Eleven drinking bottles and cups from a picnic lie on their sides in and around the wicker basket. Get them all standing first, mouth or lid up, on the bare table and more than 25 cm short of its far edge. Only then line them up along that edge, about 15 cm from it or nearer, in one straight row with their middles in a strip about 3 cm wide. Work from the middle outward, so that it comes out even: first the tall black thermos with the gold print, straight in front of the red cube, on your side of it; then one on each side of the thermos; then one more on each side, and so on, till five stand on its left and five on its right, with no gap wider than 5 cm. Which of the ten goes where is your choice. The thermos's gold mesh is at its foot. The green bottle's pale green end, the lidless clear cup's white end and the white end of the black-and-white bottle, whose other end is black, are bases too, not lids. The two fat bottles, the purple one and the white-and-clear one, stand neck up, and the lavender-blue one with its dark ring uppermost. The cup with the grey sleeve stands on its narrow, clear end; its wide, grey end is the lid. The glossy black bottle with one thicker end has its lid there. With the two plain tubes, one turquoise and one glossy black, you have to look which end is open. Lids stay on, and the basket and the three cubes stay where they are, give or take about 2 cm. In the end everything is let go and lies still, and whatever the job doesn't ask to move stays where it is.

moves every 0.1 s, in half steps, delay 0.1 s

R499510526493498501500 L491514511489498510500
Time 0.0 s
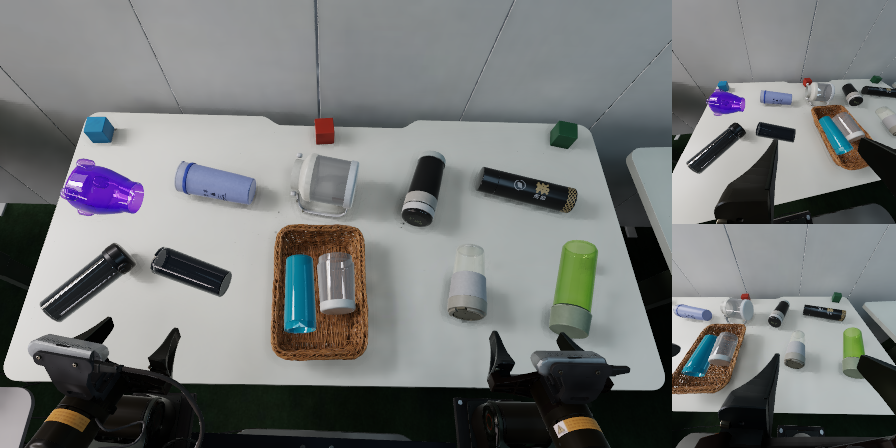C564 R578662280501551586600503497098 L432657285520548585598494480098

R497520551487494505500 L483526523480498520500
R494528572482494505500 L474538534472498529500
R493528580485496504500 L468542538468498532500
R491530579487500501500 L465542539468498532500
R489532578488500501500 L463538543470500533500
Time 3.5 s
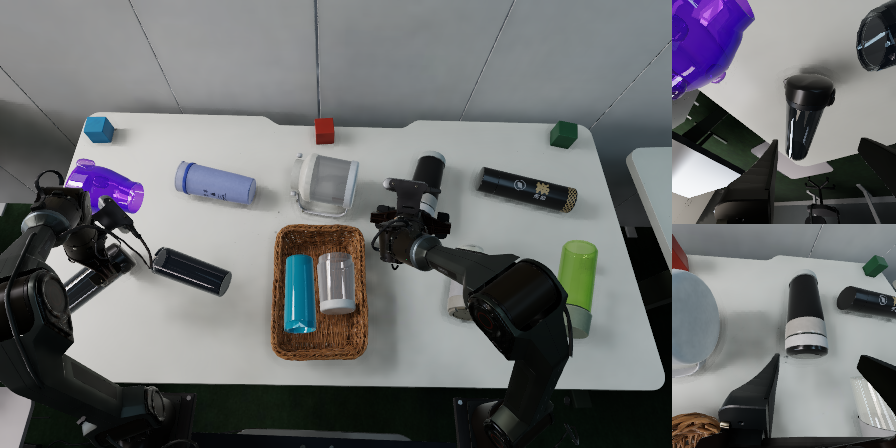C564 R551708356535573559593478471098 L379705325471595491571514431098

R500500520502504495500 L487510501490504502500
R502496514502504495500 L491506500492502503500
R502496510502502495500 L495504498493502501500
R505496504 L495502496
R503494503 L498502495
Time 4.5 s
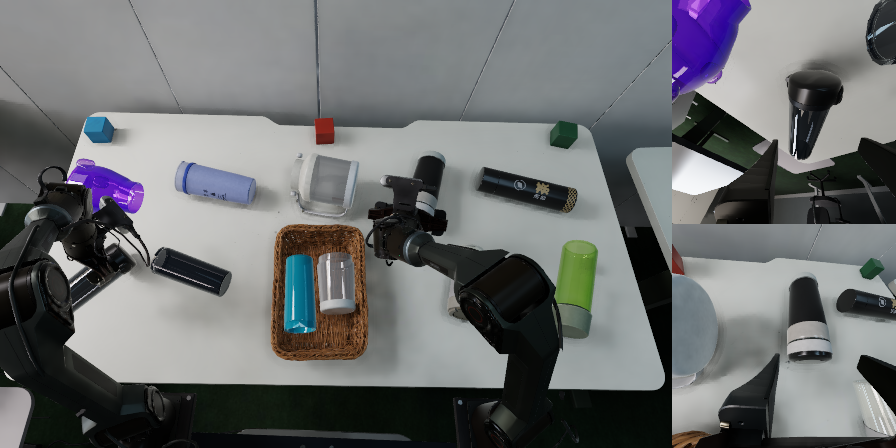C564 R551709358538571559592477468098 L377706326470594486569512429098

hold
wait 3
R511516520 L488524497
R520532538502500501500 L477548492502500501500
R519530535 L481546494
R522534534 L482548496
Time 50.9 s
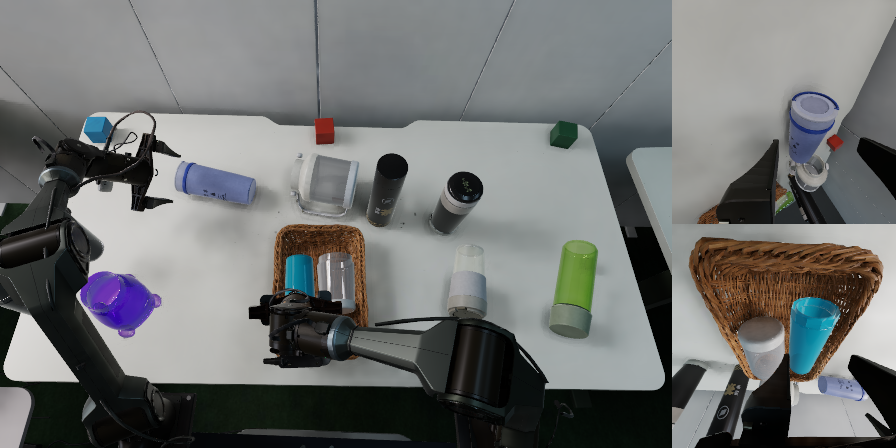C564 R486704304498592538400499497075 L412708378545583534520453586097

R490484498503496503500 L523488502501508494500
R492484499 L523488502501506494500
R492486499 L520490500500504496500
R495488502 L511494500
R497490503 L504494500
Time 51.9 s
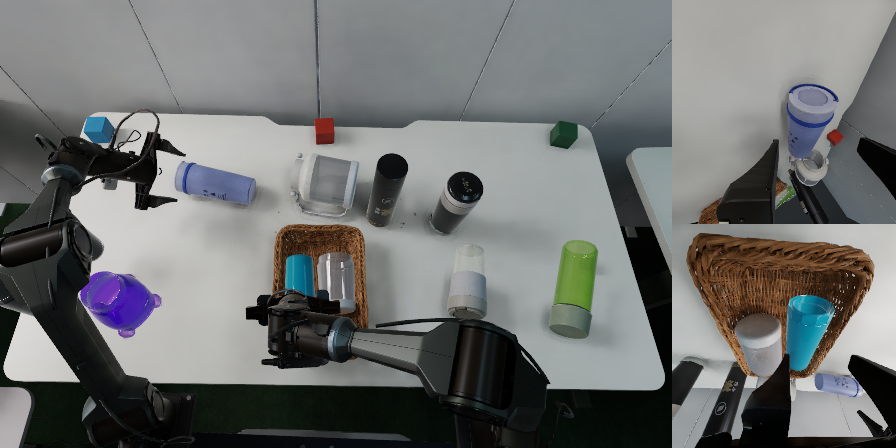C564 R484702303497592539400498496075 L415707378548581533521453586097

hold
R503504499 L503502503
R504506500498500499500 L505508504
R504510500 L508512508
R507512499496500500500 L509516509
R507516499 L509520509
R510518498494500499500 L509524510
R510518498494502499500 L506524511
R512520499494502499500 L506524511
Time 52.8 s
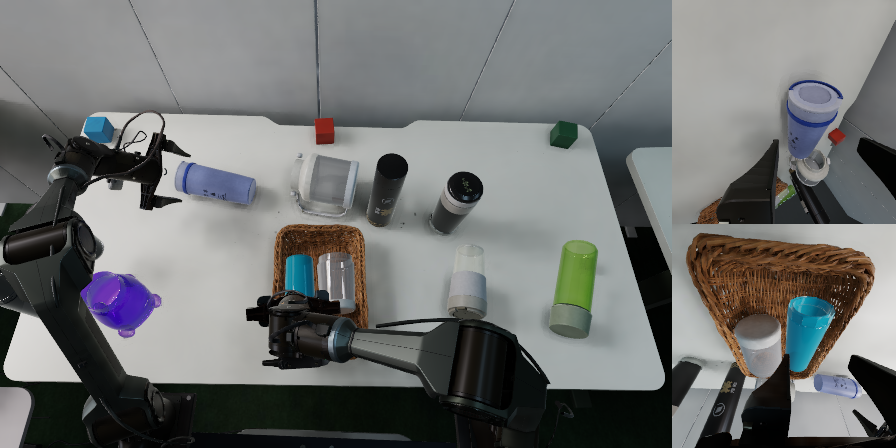C564 R484702303496592539400498494075 L417709379549581532522453586097

R513520499495502498500 L506522511
R511524500495502498500 L506522511
R509526504 L506522511
R508530506 L503522512
R508534506 L505522513
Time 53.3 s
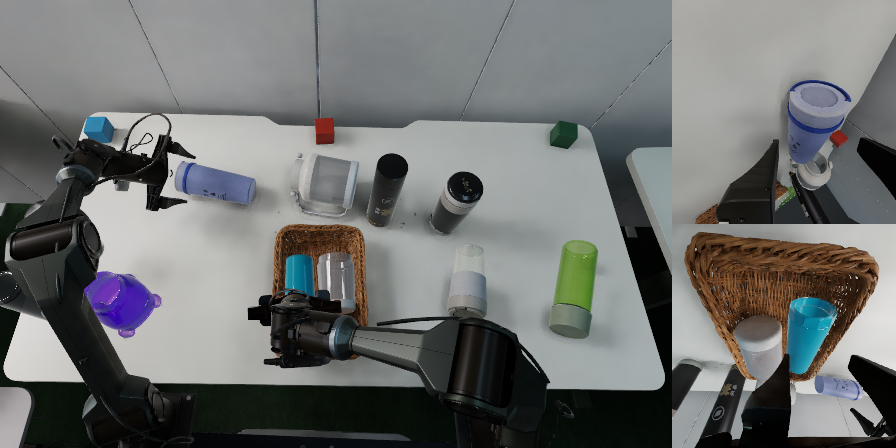C564 R485704304496592538400498495075 L419712380549581532522453586097

R508538506 L505522513
R508538506 L506522511
R508536506 L506522511
R510534507 L506522511
R509534509 L504520511
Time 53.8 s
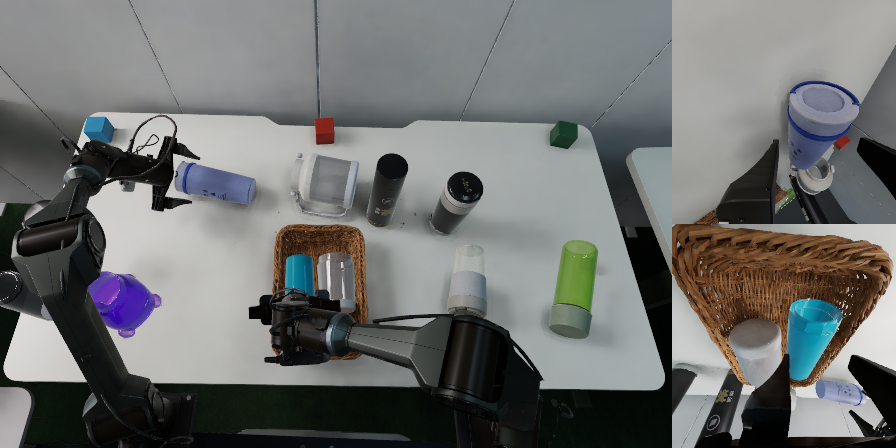C564 R485707305496593537400498495075 L421715381549581532522453586097

R511534509 L504520511
R511536509 L504520511
R509536509 L504520511
R509536509 L504520511
R509534509 L504520511
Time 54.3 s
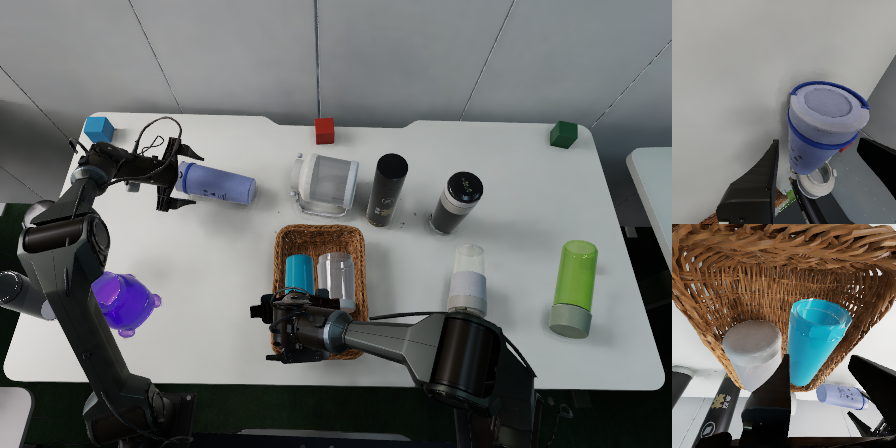C564 R484711306496593537400498494075 L422717382549581532522453586097

R509534509 L504518511
R512530508 L502516510
R512532508 L502518510
R512532508 L502518510
R510534507 L504520511
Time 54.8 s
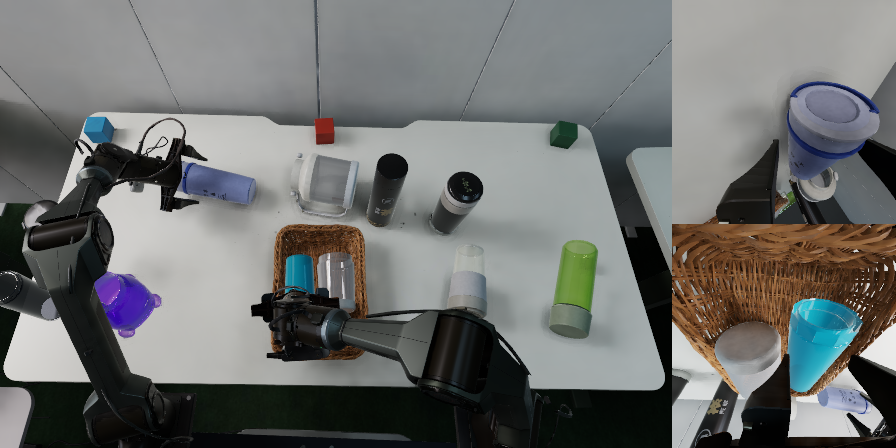C564 R484714307496593537400498494075 L423719383549581532522453586097

R510534507 L504520511
R510538507 L504520511
R510542507 L502518510
R509540504 L501514507
R511538500 L499512506
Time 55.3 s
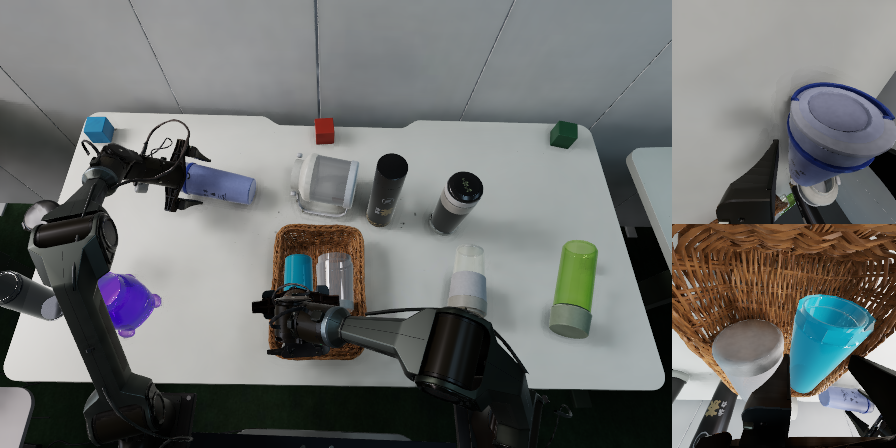C564 R484715309496593538400497495075 L425721384549581532522453586097

R510532498 L498510505
R507522499 L498510505
R507518499 L496508505
R507518499 L496508505
R507516499 L498506504
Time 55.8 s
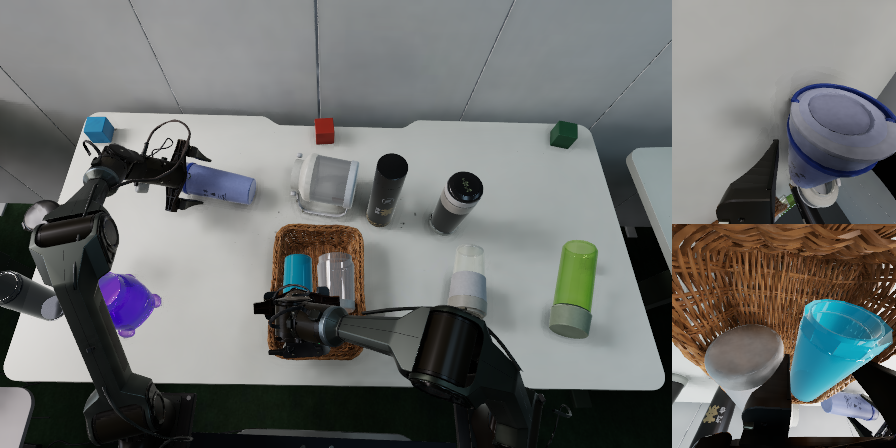C564 R485718309497593537400499495074 L425722384548581532521453586097

R507514499 L499504502
R507512499
R507512499
R507510499
R507510499
R503506499498500499460 L500500500501500498460
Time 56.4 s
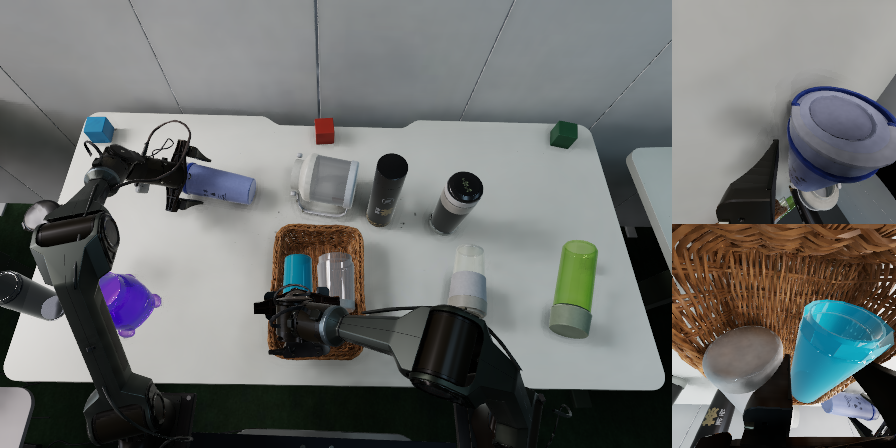C564 R485718309496593537400498495073 L424723385548582533521453586097

R500500500500500500460 L500500500501500498460
R500494500500500500460 L500502500501500498460
R500496500500500500460 L498502499500500500460
R500496500500500500460 L498502499500500500460
R500496500 L498500499500500500460
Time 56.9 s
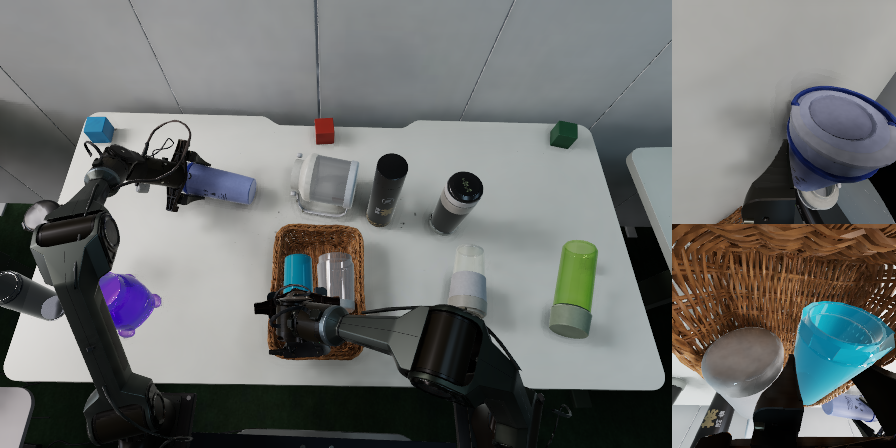C564 R485719309496593536400498495063 L425723385548581533521452585074

R500496500
R500496500
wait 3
R502468501 L501484498
R502440501 L501466498
R501418503503502508490 L500452496503500503490
R497402507506504516490 L496440494508500508490
R498406514509508528490 L494430493516502514490
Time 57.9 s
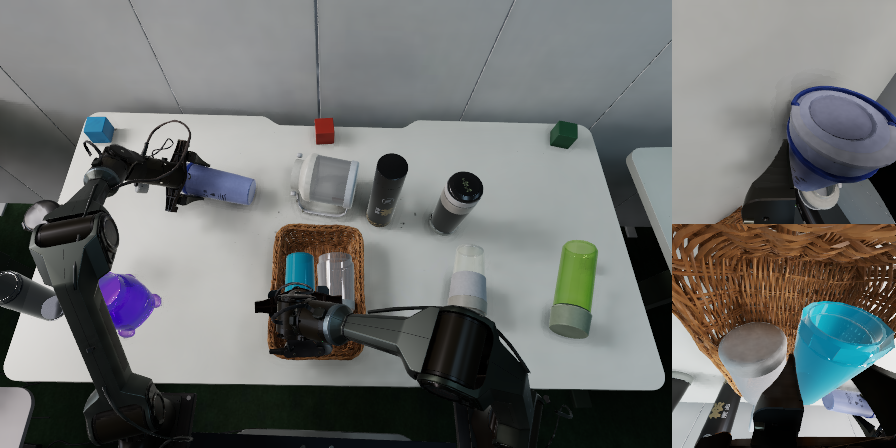C564 R486713309495593536400497496063 L424722384547582533522453586074

R506416516512512538490 L490426493522502519490
R518428519511518544490 L487428494527502523490
R516430523512520547490 L488430492529504524490
R522432525509524548490 L488434492528504526490
R526436525506526546490 L488438492526504525490
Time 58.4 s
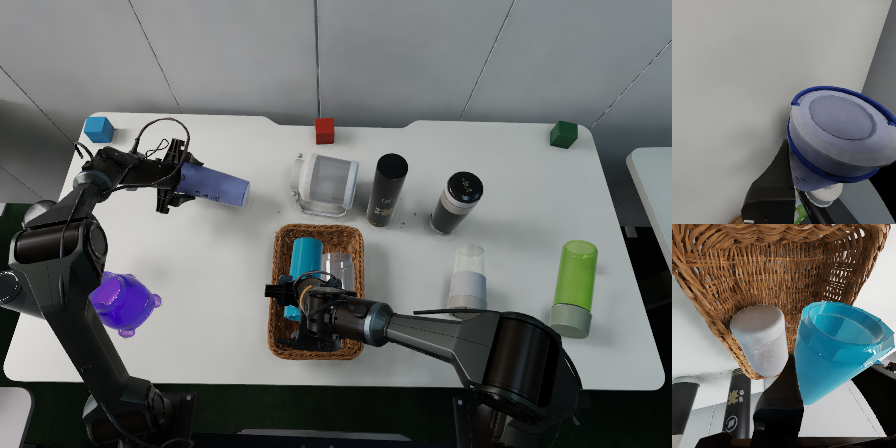C564 R489700311479588542404474506063 L422713380538583540530448580074

R532444525504528545490 L488440492526502525490
R535450524502528545490 L488442492526502525490
R538456523498528543490 L485444493526502525490
R540460524496528542490 L486446496526502525490
R540466524496528544490 L486446496526502525490
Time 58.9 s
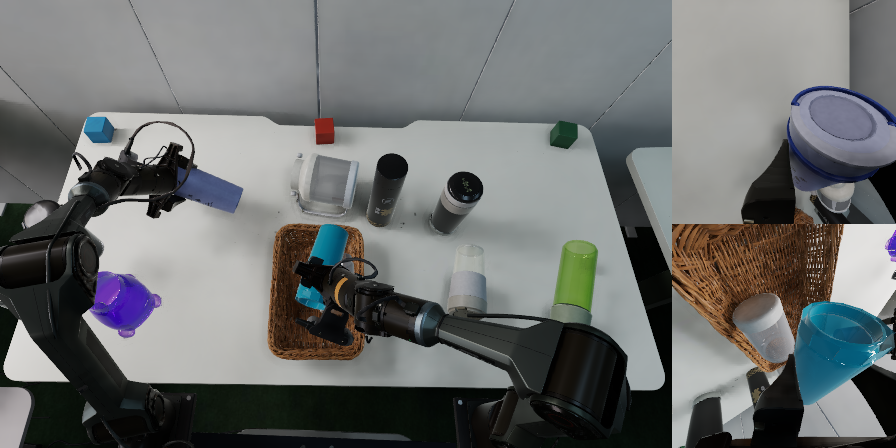C564 R498693316465581548418449526063 L420707376526583550541444572074

R539470522494530543490 L486446496527502527490
R537476521492528542490 L486446496525502527490
R537478521490528542490 L486448496525502527490
R537482521489526543490 L486448498525500527490
R537486521488526543490 L484448497525500528490
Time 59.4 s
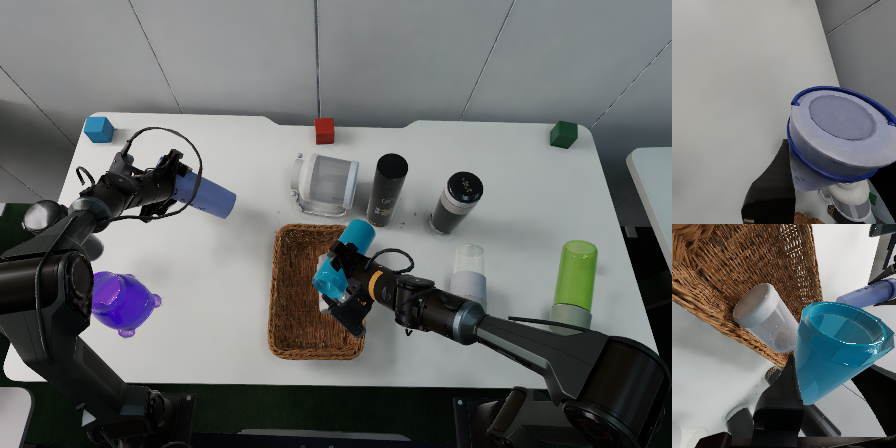C564 R508691320457574551442434547063 L417703372514580559553444564074

R533488519486526542490 L484448497525500528490
R532488521486526542490 L484448497524500530490
R532488521483524543490 L483450499524500530490
R532488521481524542490 L483450499524500530490
R529490517479522541490 L483452499523500532490
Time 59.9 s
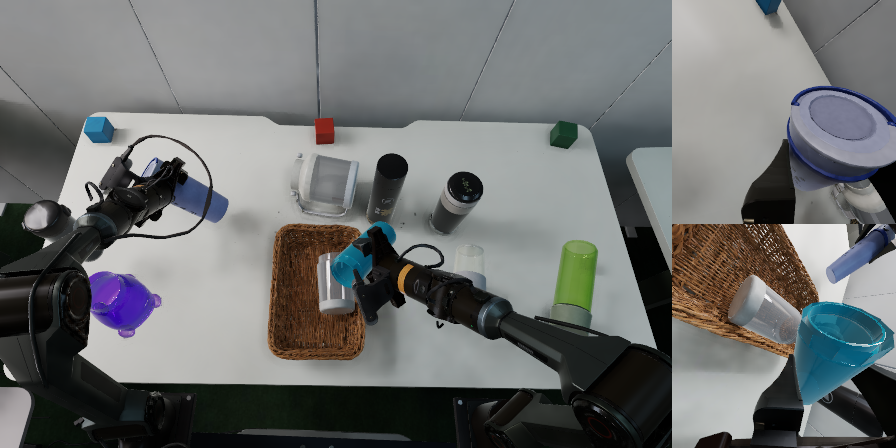C564 R518693325450569552472430565063 L415699369501575566564449558074

R528492517479520541490 L482452496520500533490
R527496519479520541490 L481454498519502535490
R527500519478520540490 L483456499518500534490
R527504519476518540490 L483458499518498534490
R524506520476516540490 L483460499518498534490
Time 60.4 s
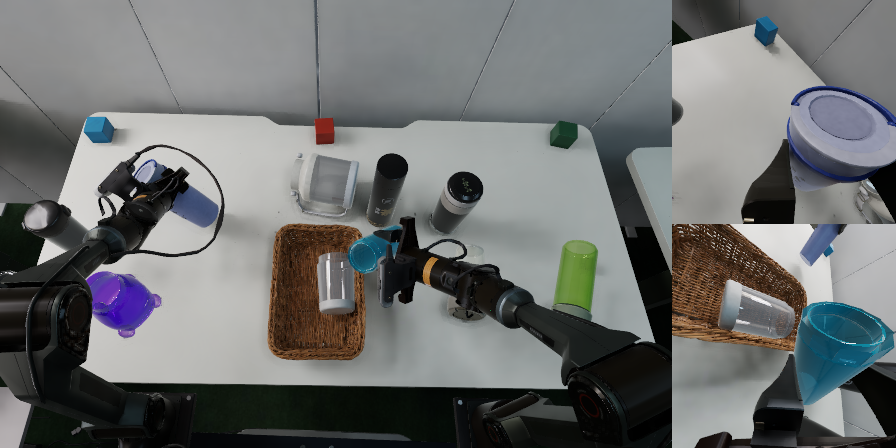C564 R525693329443563552500436577063 L413697366489570570574459553074

R522506519476514540490 L481462498516498533490
R520506520475514541490 L481464498516498533490
R517506521475514541490 L483464499516496533490
R516504523477514542490 L483466499516496533490
R515502526479514543490 L485470500516496533490
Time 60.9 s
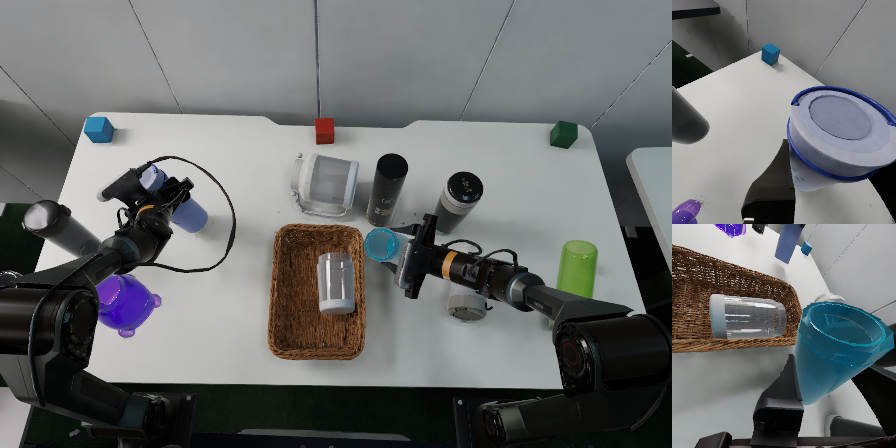C564 R532698333434557548528459587063 L410696363474563573582475551074

R514500528479512541490 L486474498513496534490
R510498526479512541490 L486480498512498536490
R511500525479512543490 L486480498512498536490
R508500521479510543490 L487480501513496534490
R506500520479510543490 L489480504513498534490
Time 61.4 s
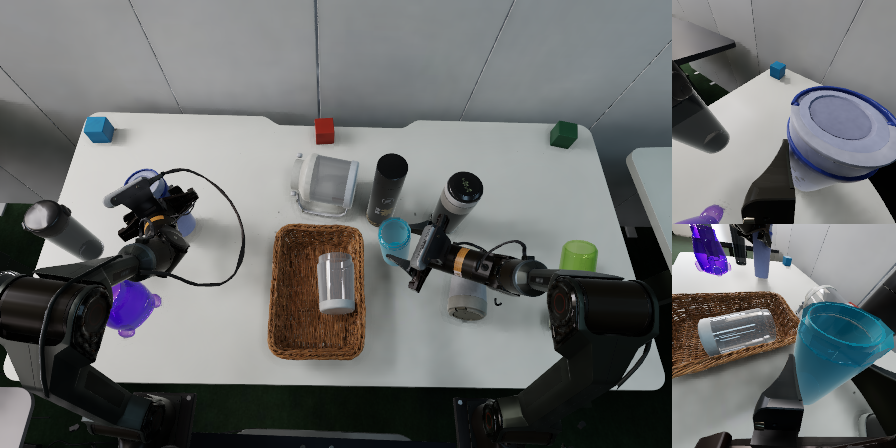C564 R536702337426547547547486587063 L408697360460554574585491552074

R500506515489506530490 L494488508513498525490
R496510509496502518490 L493496510511498516490
R494510508503500508490 L497498512511500509490
R496502509506500505490 L499492513513502506490
R498504510507500503490 L501496512510502502490
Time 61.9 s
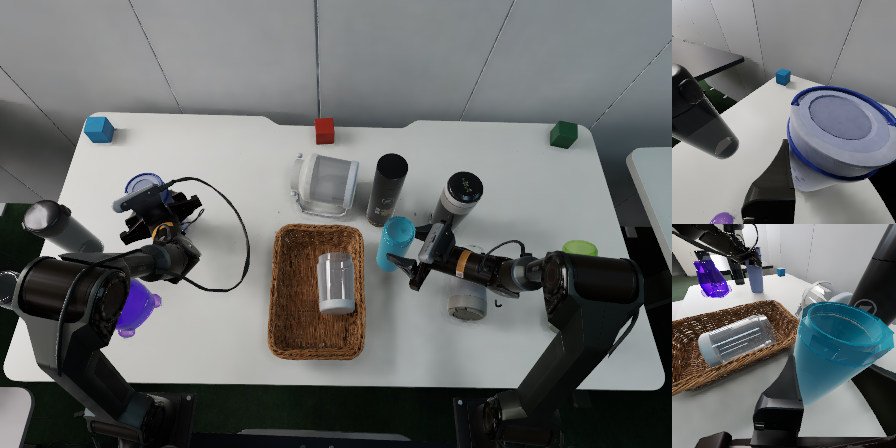C564 R537706338421540547552502586063 L406700359453548574585501553074

R499510508 L502500510508502501490
R500514509 L503506508505502502490
R501514507 L504506506
R502518505 L505508504
R504522506 L505514502
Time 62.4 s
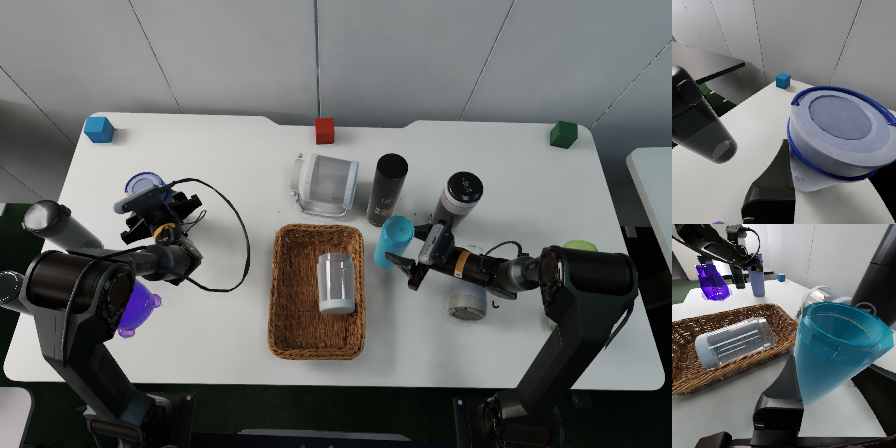C564 R536706338420536548551500586063 L406700360452544576585501553074

R505522504 L505512502
R505522504498500495490 L505512502
R505522502496500494490 L508512501
R505522502497500492490 L506512501
R505522502497500492490 L506512501
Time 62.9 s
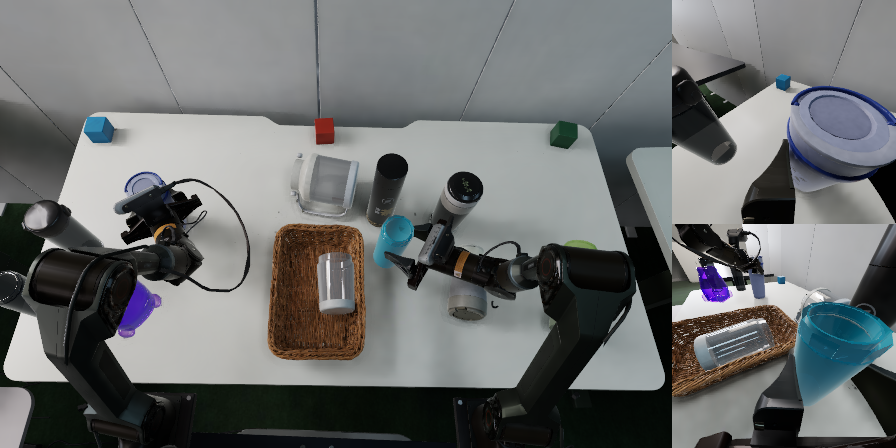C564 R536706339419534548551500586063 L406700361452543576584501553074

R505522502497500492490 L506512501
R505522502497500492490 L506512501
R505522502497500492490 L507512499
R505522502497500492490 L505512498
R505522502497500492490 L505510498
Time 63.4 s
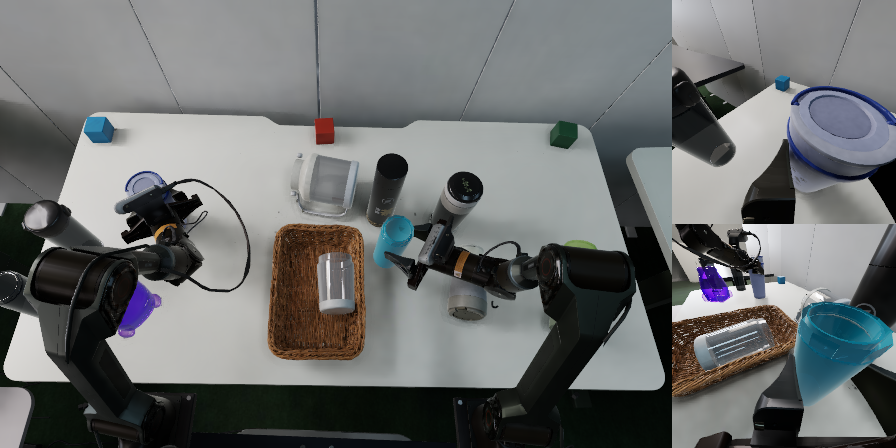C564 R536706339419534548551500586063 L406700361452542577585501553074

R505522502497500492490 L505510498
R504510502497500497525 L503506499498500499524
R500500500500500500525 L500500500498500499524
R509496495500500500521 L505496494498500499521
R515488491 L506480492
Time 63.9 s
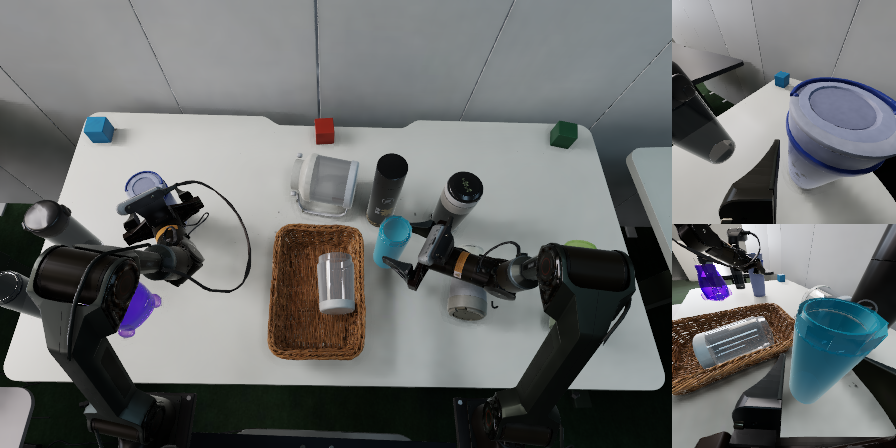C564 R536707339420535548551501586086 L406702361453545576585501552096

R521482487 L506472487
R521478483 L507466485506498501500
R525472478 L507462484508498501500
R528472475 L509460480508498501500
R535468470 L510458478508496501500
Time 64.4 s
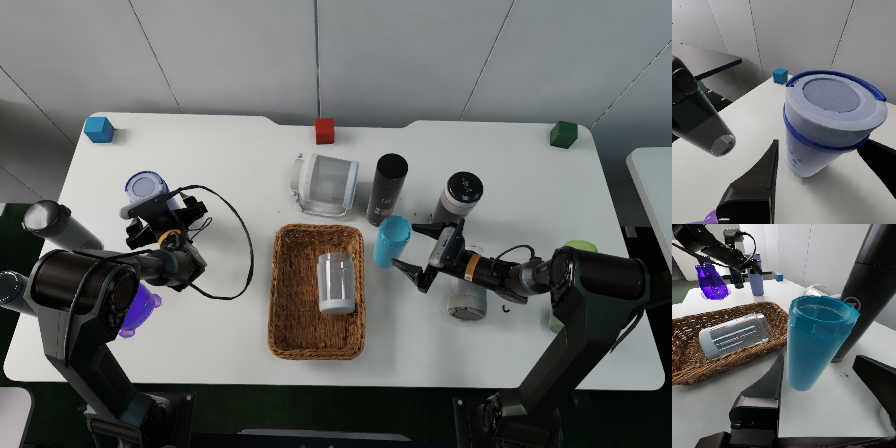C564 R542706336420536549552501585087 L409702357454546576586501551097

R542464464 L509454475507496503500
R533470471508494486500 L511450470507496503500
R517478477515492472500 L514448464507496503500
R508490482520492461511 L517454466508494492500
R506498483521492457511 L519460471507492484500
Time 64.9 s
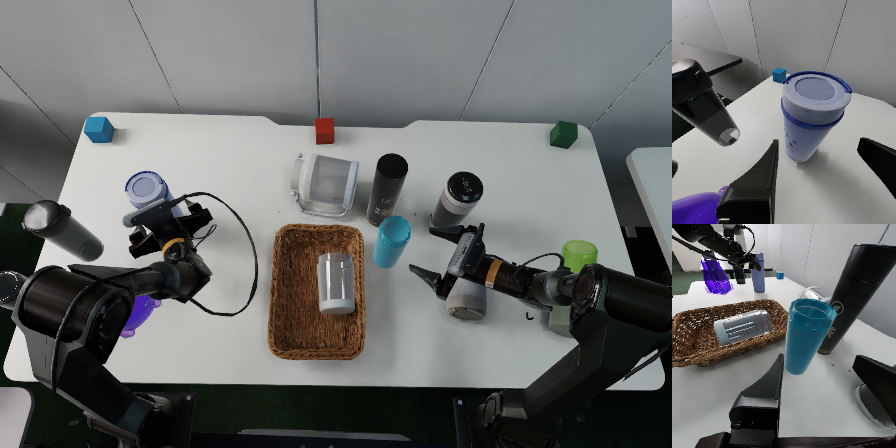C564 R549701332423540550551493586090 L414698351455547576586501551097

R501500483523490453506 L525472478506492472500
R502500486523490453500 L533484484502494466500
R504498486523490453500 L540492489500496461500
R506498487523492453500 L544494495501496459500
R506498487523492453500 L548492506502496457500
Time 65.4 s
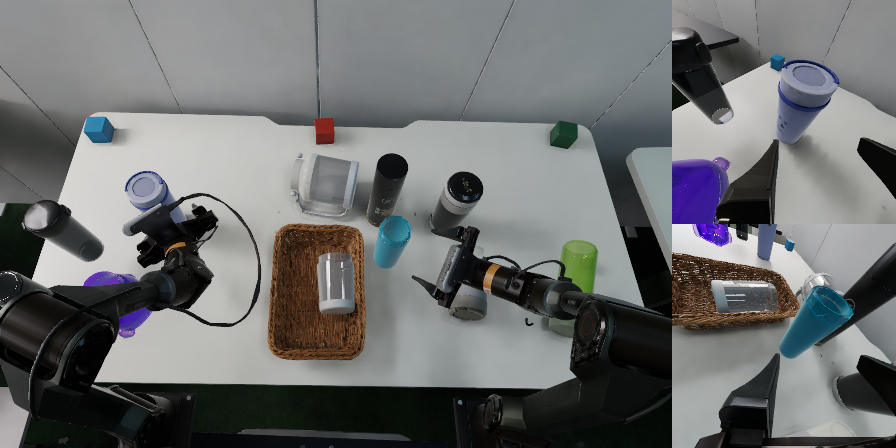C564 R551701329433554551541469586097 L419697347461555574584488553097

R506498487523492453500 L552490517504496458500
R508496486521490453500 L554488522504496458500
R508496486521490453500 L552488525504496458500
R508494486520488454500 L552488525501496459500
R510494487520488454500 L551490527501496459500
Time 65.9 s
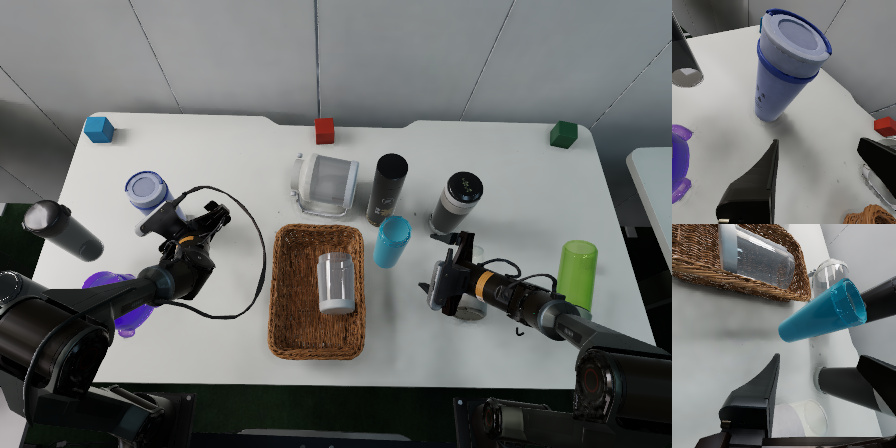C564 R552701326449566556521446582097 L430700348477566571577467555097

R510494487519488454500 L551492529499496458500
R511494485519488454500 L550494531499496458500
R511492485517486453500 L552494532498498460500
R511490485514484454500 L553492534497498462500
R510488487510482452500 L552492536495500463500
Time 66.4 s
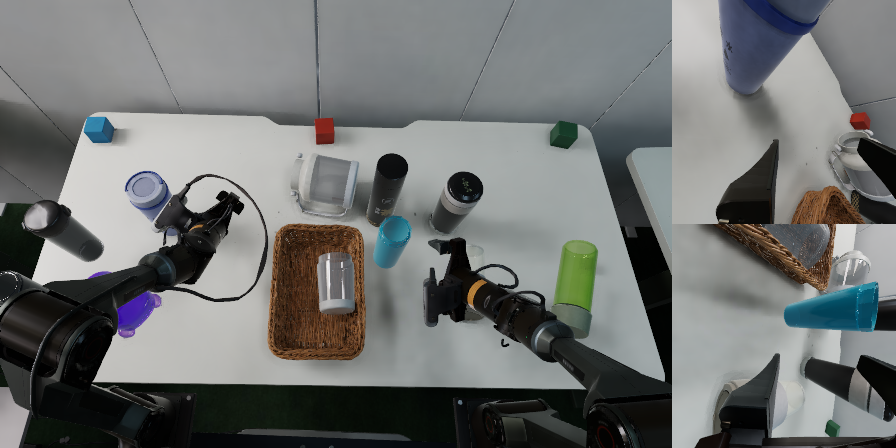C564 R554701322468573561490434574097 L443703352498574568561448559097

R510488487508482453500 L550490535495500463500
R509486489508480453500 L547490536493500462500
R510480493506478452500 L546488538493500462500
R511476496503474453500 L545488542490500463500
R511476494498474455500 L542486543489502465500
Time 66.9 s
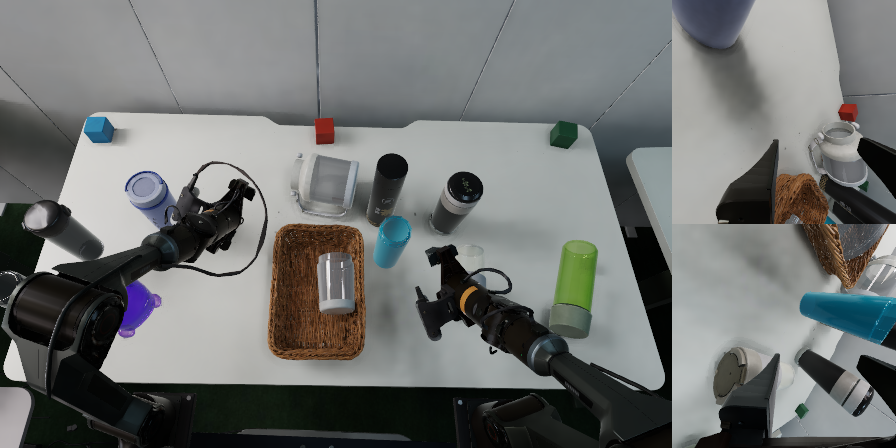C564 R557701319484579560459440568097 L453705358517577561546439565097

R511480490495474458500 L537484545489504465500
R511484490492474459500 L534482546487504466500
R516486489489472460500 L532482547485504465500
R517486490489472460500 L530480546484506467500
R518492488487470461500 L526480545484510467500
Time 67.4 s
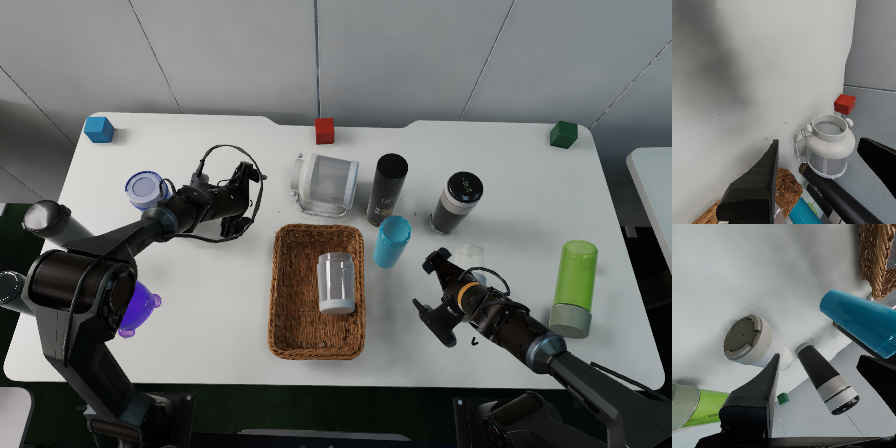C564 R560699316498585552432460562097 L461707366537578550532438572097

R521496487487470461500 L524480546483510469500
R521502487484468462500 L520478544483510469500
R522506486481468463500 L517478545485510469500
R523510484481468463500 L514476543485510469500
R524512485481468463500 L514476543485512469500
